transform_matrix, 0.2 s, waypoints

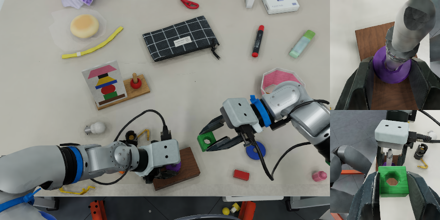R 238 -80 166, -16 85 -50, 98 19 1, 32. L 227 -11 51, -2 -70 -72, -100 4 -2, 35. Camera 76 32 671, 43 -7 -90, -15 -99 0
right matrix: -0.104 0.981 -0.164 0.238 0.494 0.195 0.848 -0.080 0.863 0.007 -0.504 0.166; gripper: 0.032
left matrix: -0.046 -0.999 -0.017 0.227 -0.714 0.045 -0.699 -0.011 0.699 -0.019 -0.715 0.051; gripper: 0.035

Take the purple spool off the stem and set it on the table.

right gripper: 0.000
left matrix: -0.047 -0.999 -0.026 0.224 -0.712 0.051 -0.701 -0.013 0.701 -0.014 -0.713 0.089; gripper: 0.000
